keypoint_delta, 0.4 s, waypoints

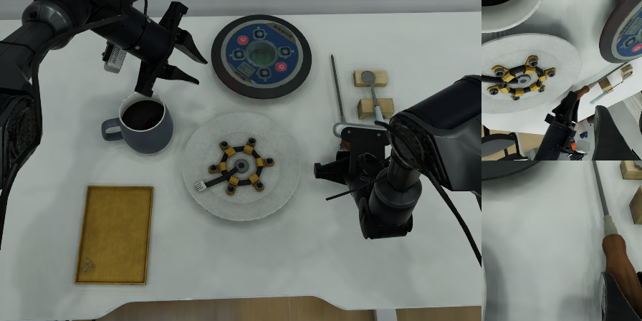R 207 835 394, -3 64 77, 100 -1 5, 21. L -63 694 467, 63 78 4, 37 -34 87, 29. Camera 863, 2 91 41, 100 -2 0

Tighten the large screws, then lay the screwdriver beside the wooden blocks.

R498511500501499500491499500 L501500499501498504498501497
